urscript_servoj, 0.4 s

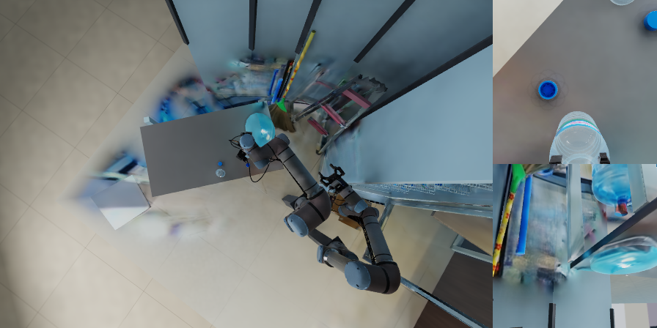R joints 134 -84 124 -191 -49 -19, 197 410 227, 2 93 -36, -100 3 0, 87. L joints 181 -78 80 -92 -90 73, -141 791 201, 0 0 -100, -32 95 0, 28. Camera -272 614 1488, 6 9 -99, 82 -58 0
servoj([2.3457, -1.4606, 2.1587, -3.3377, -0.8591, -0.3328]) # right
rq_move(1) # right
servoj([3.1565, -1.3540, 1.3877, -1.6027, -1.5639, 1.2672]) # left
rq_move(173) # left

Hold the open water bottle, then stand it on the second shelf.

servoj([2.8923, -1.5134, 1.4688, -1.5232, -1.5644, 1.0403]) # left
rq_move(254) # left
